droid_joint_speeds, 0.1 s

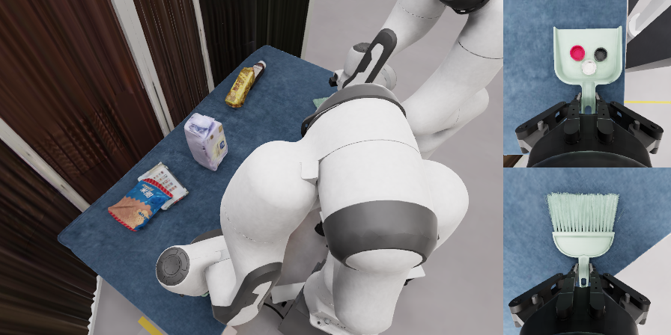R joints -33 2 10 -173 -3 175 -23, 275 -362 21, 0 0 -100, -67 -74 0, 20. L joints 23 1 9 -163 -23 157 97, 287 421 41, 0 -17 -99, -100 -2 0, 25. Camera 75 522 936, 32 -45 -83, -81 -58 0

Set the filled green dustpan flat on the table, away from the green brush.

[0.00, 0.00, 0.00, 0.00, 0.00, 0.00, 0.00, 1.00, 0.00, 0.10, -0.03, 0.02, -0.14, 0.07, 0.11, 1.00]
